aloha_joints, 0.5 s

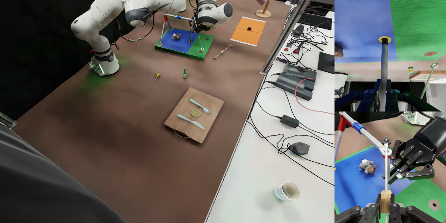R joints 3 55 46 -77 8 105 -114, 445 -11 165, -61 39 -69, 52 85 3, 15. L joints -22 20 -21 -131 -110 143 -30, 383 33 122, 2 -86 -51, 100 2 0, 12. Camera 880 -1118 845, -31 47 -83, 85 52 -2
[-0.381, 0.352, -0.374, -2.281, -1.928, 2.488, -0.516, 0.14, 0.059, 0.951, 0.803, -1.341, 0.133, 1.837, -1.982, 0.17]

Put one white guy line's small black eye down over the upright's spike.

[-0.381, 0.352, -0.374, -2.281, -1.928, 2.488, -0.515, 0.00, 0.066, 0.973, 0.793, -1.343, 0.125, 1.858, -1.996, 0.00]
